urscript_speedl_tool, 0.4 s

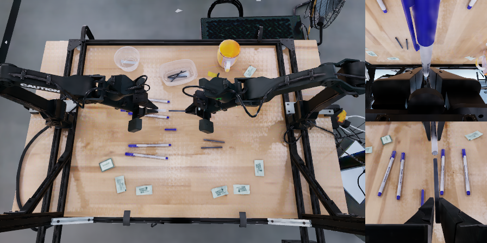R 16 820 306, -77 64 1, 2 1 100, 5. L -102 819 308, 76 65 -1, 1 0 100, 8. Camera 972, -1 95 31, 100 1 0

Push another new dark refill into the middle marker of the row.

speedl(in_tool([0.008, 0.001, 0.010, 0.00, 0.05, 0.01]), a=5) # right
rq_move(255) # right
speedl(in_tool([0.000, 0.000, 0.000, 0.00, 0.00, 0.00]), a=5) # left
rq_move(255) # left
